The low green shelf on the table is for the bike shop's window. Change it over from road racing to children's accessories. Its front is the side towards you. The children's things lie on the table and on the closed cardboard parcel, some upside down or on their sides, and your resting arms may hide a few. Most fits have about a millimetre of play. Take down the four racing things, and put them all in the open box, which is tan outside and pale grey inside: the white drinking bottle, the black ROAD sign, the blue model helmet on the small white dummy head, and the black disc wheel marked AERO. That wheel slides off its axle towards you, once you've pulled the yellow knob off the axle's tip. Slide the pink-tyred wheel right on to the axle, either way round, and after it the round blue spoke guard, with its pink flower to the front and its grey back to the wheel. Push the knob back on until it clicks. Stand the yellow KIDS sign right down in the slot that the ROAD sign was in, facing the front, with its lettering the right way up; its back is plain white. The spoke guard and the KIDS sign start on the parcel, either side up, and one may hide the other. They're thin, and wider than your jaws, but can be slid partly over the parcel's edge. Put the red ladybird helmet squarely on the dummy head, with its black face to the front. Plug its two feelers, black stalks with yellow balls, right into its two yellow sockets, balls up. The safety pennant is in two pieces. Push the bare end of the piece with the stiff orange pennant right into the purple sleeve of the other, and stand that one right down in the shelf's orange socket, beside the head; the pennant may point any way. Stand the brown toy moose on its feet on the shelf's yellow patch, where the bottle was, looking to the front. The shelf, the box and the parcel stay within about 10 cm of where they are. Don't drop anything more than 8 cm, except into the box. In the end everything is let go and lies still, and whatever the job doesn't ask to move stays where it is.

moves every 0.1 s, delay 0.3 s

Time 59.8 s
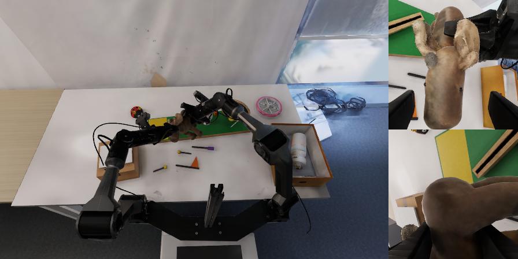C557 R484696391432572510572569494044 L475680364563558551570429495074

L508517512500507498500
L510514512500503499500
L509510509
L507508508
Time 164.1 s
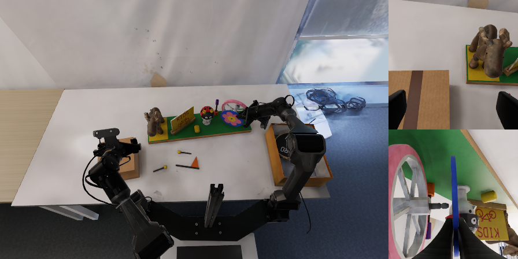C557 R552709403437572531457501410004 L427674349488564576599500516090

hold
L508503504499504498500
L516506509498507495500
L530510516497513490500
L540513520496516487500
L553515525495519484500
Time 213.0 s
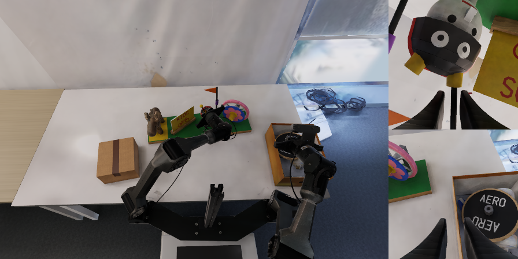C557 R590675353505564577600499494024 L510705410468541586418534454017

R447519505495468499500 L483471470501501483500
R439521505494464499500 L467472473500492474500
R434521504494463500500 L454476477498485468500
R432522504495462500500 L449480479496481466500
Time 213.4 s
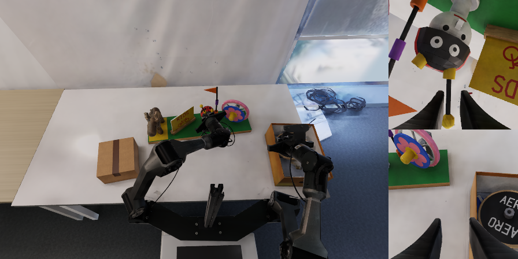C557 R576680355483569571597499524027 L510699399480545587419542459017

R428522503495463499500 L446482481495479466500
R426521502496463499500 L446483481495478466500
R424521502497464498500 L447484481495478466500
R423519502499465498500 L448485480495478466500
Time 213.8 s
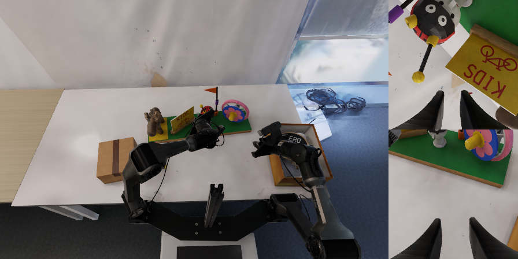C557 R556688355459574554581501559027 L498694392482556581445563445017

R422518503500467498500 L448486480495477467500
R422519502499468498500 L449486479495477467500
R421518501500469499500 L449486478496477467500
R421519500501470499500 L449486477496477467500
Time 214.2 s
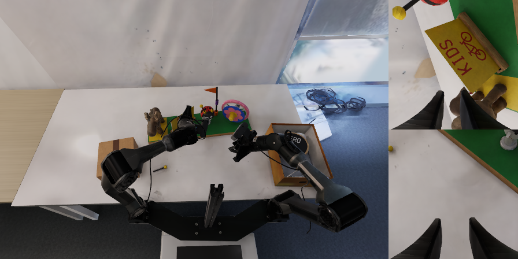C557 R527700355445580525546504589027 L479689383487568572493572431017

R422520498502471500500 L451487476497477467500
R423520497502472500500 L452487475498476468500
R424521496502473500500 L454487474500476469500
R424521495502473501500 L455487474501475470500
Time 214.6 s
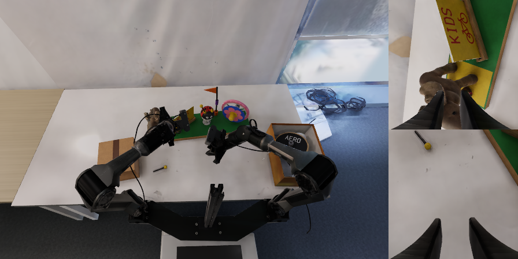C557 R505708354443582506518505598027 L465685376495574567533564431017

R430522493502475501500 L456487473503474471500
R435522491502476501500 L458488473503473472500
R445520491502481502500 L460488473505473475500
R454518491502484502500 L462489473505472477500
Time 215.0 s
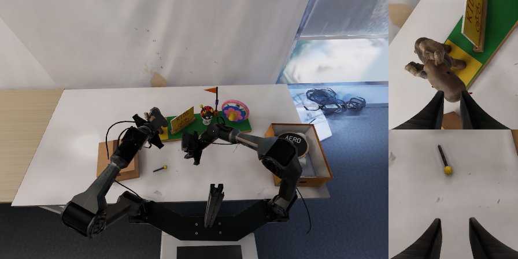C557 R476720353444582490485502599027 L449681366503574567576542450017

R465516492502489502500 L465492472505472479500
R472514493501492502500 L467493473505473481500
R481510495501495502500 L473495476505475484500
R486507496501497502500 L478495479504478487500
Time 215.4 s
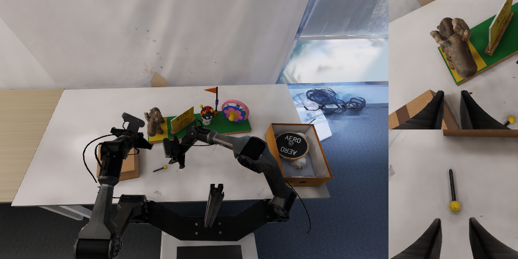C557 R462728350445582483471500596027 L438677358501570572595522478017

R489502496 L484497484503483490500
R489498497 L487498487502486493500
R491494499 L491499490501490495500
R493492499 L494500492501493497500
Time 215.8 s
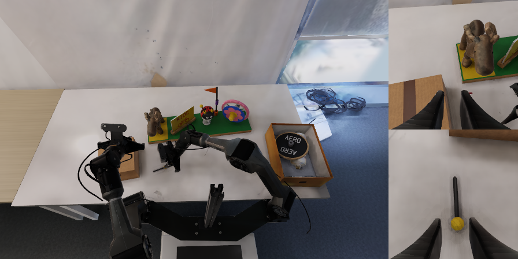C557 R459734349447583481467501595027 L430674352492565575600505506017

R495491500 L496501494500496499500
R495490500 L498501495
R496490500 L499502496
R496491500 L499502497
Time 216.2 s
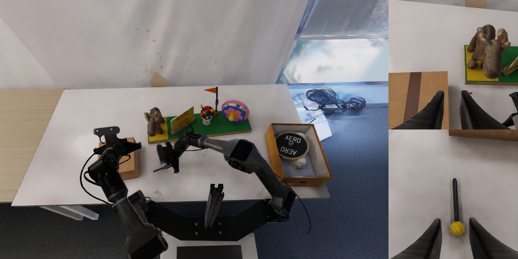C557 R458735348447583481467500594027 L427674350488564576599500516017

R496492500 L499501497
R497493500 L498501497
R499495500 L498501497
R500497499 L499502498
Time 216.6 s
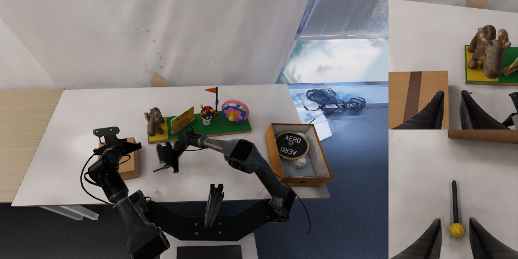C557 R457734348446582481467500595027 L428674349489564576599500515017

R501497499
R501498499
hold
hold
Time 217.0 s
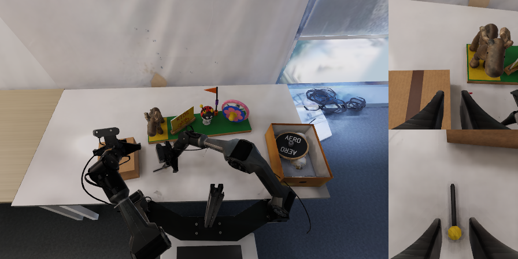C557 R456733349445581482467499594027 L427674349487565575599501516017

hold
hold
hold
hold
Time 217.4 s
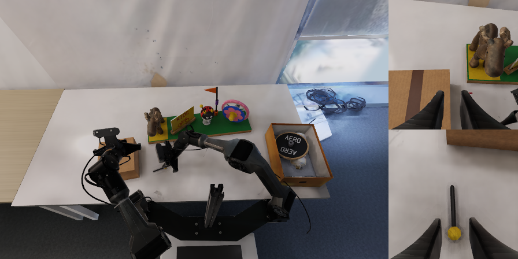C557 R456733349444581482467499594027 L427674349488565575599501515017

R496508498
R492515496
R488521495
R486525496
R486522498500500500500
R488518500
R490513501
R492511502
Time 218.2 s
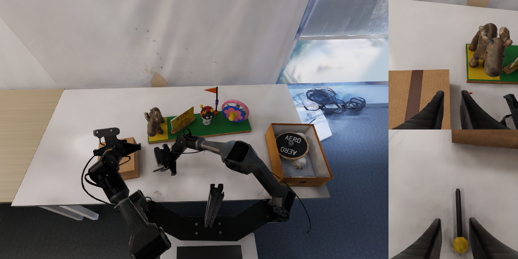C557 R453740345446582480466500594027 L427674349488565575599501515017

R494508503
R496506503
R497504503
R497503503
